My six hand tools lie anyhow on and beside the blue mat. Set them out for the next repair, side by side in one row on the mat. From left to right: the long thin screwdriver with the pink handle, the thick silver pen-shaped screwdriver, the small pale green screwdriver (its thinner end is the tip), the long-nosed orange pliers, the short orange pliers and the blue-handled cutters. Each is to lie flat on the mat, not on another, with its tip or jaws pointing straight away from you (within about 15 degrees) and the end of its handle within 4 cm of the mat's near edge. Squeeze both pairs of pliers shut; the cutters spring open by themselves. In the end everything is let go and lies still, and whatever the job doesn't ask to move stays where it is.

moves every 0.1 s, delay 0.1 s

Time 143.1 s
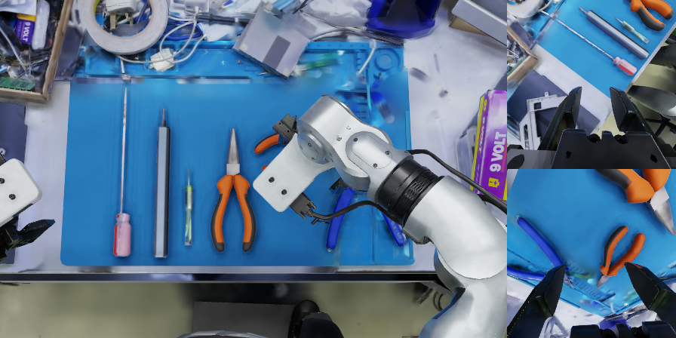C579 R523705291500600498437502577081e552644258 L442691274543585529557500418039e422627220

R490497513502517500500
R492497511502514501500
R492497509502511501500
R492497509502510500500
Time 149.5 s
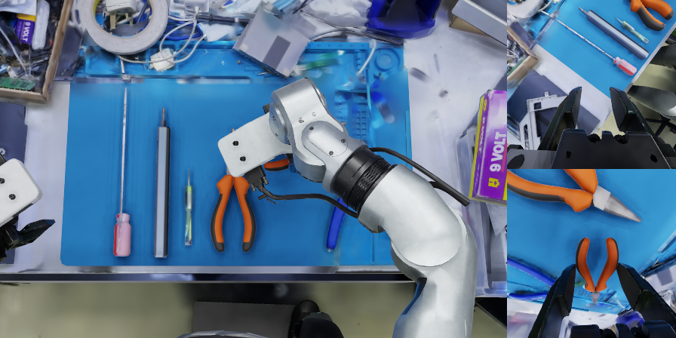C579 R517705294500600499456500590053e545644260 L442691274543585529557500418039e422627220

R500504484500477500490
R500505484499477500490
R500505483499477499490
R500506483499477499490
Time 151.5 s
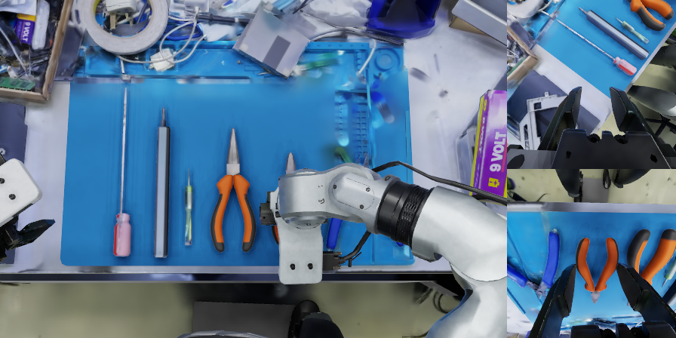C579 R518708273500600499400500499053e555640257 L442691274543585529557500418039e422627220

R501509497
R501506497
R501504497
R501504497
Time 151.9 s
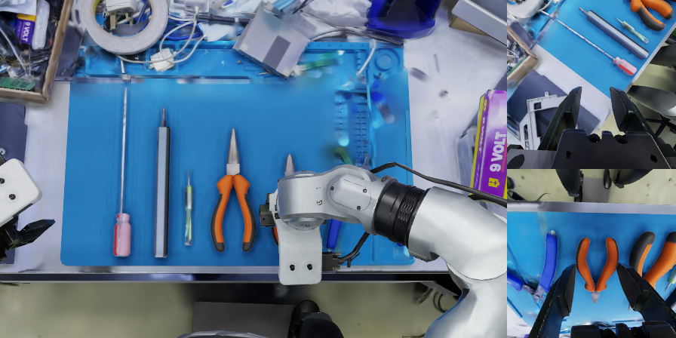C579 R518710274500600500400500499053e555641257 L442691274543585529557500418039e422627220

R501504496
R501504496
R500503497
hold
hold
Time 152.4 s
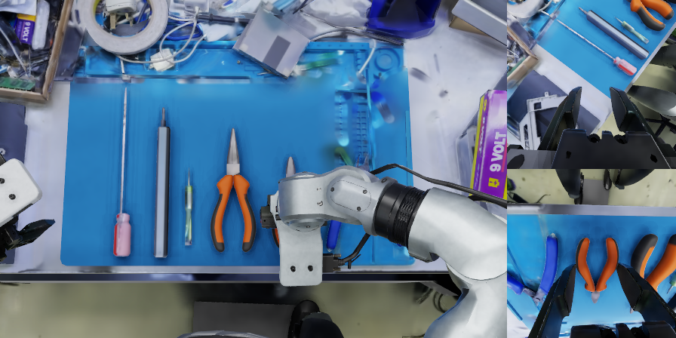C579 R519710273500600499400500499053e555642257 L442691274543585529557500418039e422627220

hold
hold
R500500500500500500514
R500500500500500500513
R500500500500500500511
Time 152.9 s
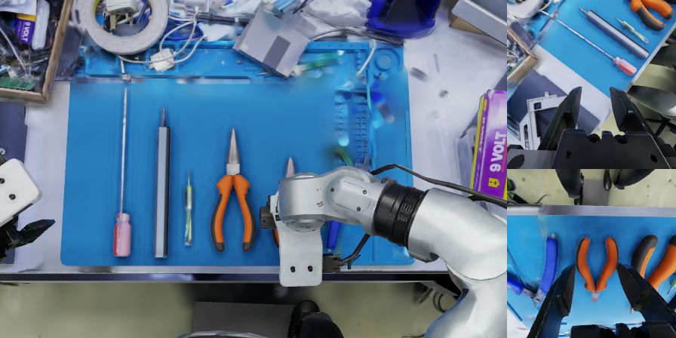C579 R519711273500600499400500499064e555642257 L442691274543585529557500418039e422627220

hold
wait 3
R501491500
R503482500
R513474501500501500500
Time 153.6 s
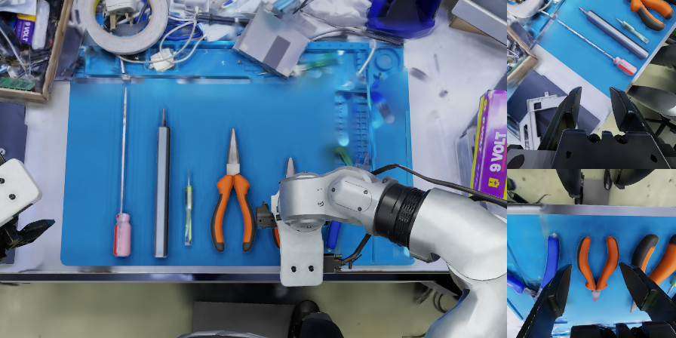C579 R520708273501600499400501500065e557640256 L442691274543585529557500418039e422627220

R521472501499503501500
R530475502499504501500
R531479501499503501500
R532482502499503501500
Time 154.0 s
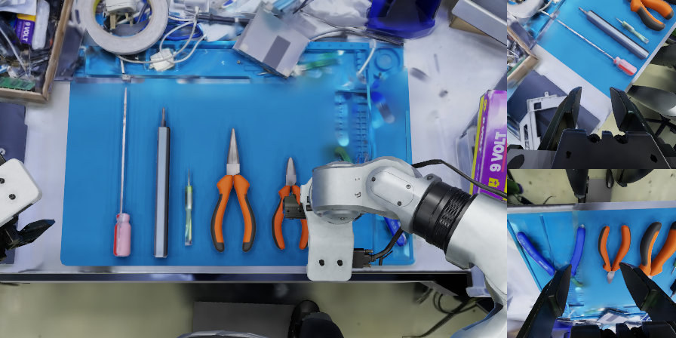C579 R530700274502600499400502505065e563634252 L442691274543585529557500418039e422627220

R532482503499503502500
R534482504500504501500
R534482504500504501500
R531483504500504501500
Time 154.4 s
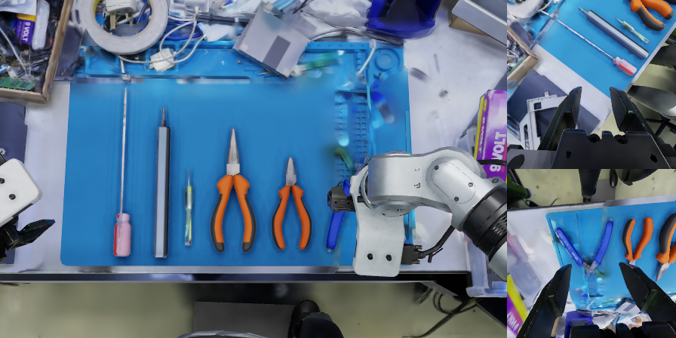C579 R543694276501600499401501510065e569630247 L442691274543585529557500418039e422627220

R527485504500504501500
R523487503500503501500e506500492
R519489503e505502494
R513491503500502501500
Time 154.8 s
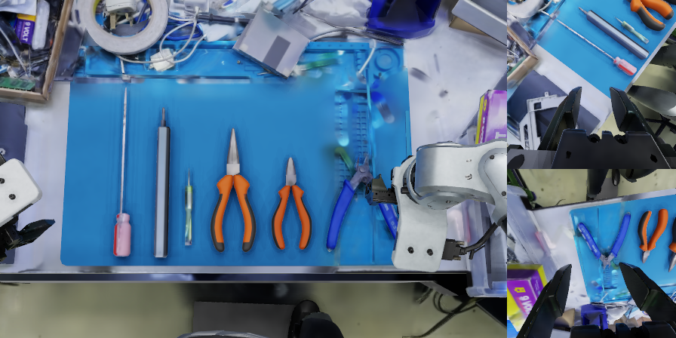C579 R552690276501600498401501514065e571629244 L442691274543585529557500418039e422627220

R510491503
R510494502500502501500
R509494502
R508494502501502501500
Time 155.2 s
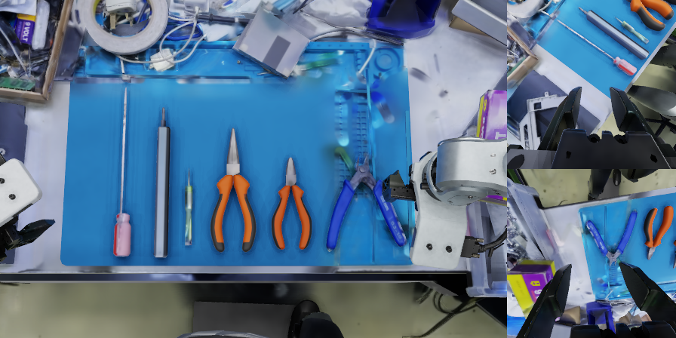C579 R555688277501600498401501515065e572629243 L442691274543585529557500418039e422627220

R508494502
R508494503
R508494503501502500500
R505496502
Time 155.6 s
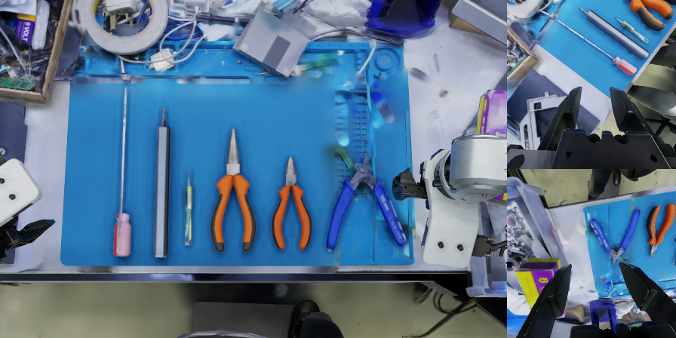C579 R558687277501600498401501516065e572629242 L442691274543585529557500418039e422627220

R503497502
R501498501
R501498501
R500498501
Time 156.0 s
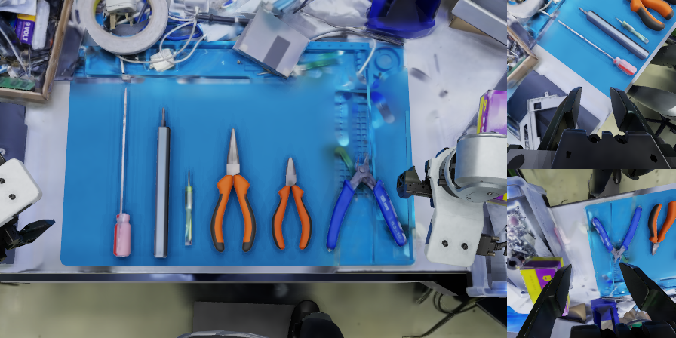C579 R558687278501600498401501517065e572629242 L442691274543585529557500418039e422627220

R500498501
hold
hold
hold
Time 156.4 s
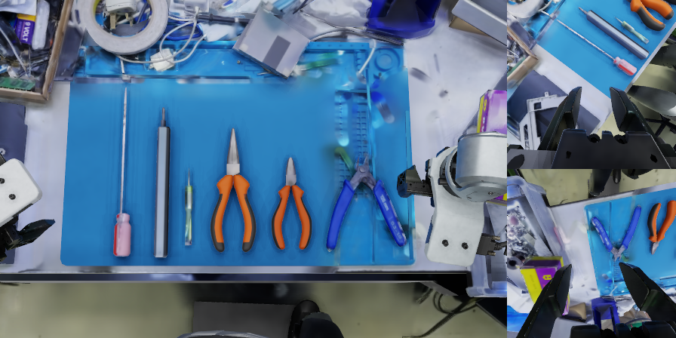C579 R558686278500600498401501517065e572629242 L442691274543585529557500418039e422627220

hold
hold
hold
hold
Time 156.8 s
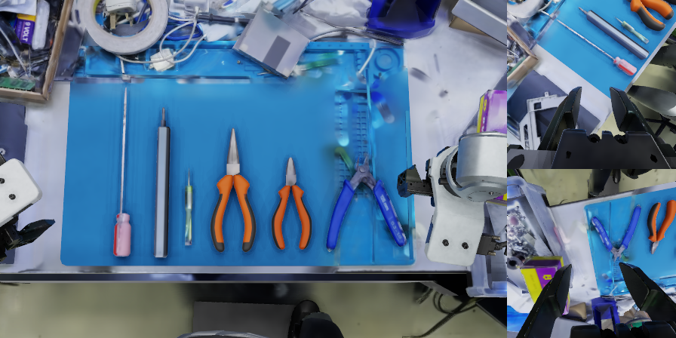C579 R558686278500600499402501517065e572629242 L442691274543585529557500418039e422627220

hold
hold
hold
hold
